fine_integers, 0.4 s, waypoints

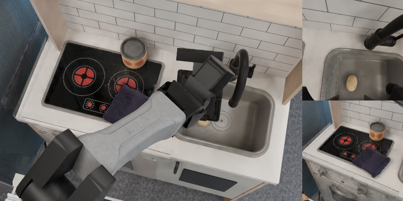R 369 -220 50, 53 -14 -83, 4 -98 19, 47. Camera 61 -181 874, 34 9 -94, 25 -97 0
36900,-21972,4958,28498,1350,8190,4730

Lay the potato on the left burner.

35933,-22226,758,29018,1734,7038,4776
